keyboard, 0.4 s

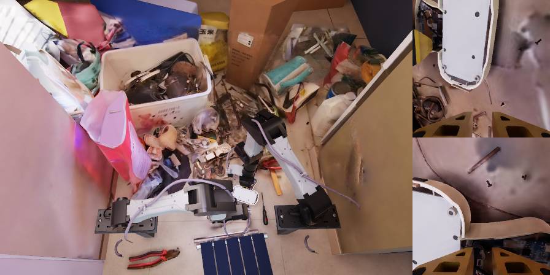R 163 1201 366, -10 97 -24, 22 26 94, 12. L 93 1156 257, 30 83 46, -18 53 -83, 12. Camera 1258, -2 89 46, 100 2 0

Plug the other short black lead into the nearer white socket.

R> a1 w2 x12
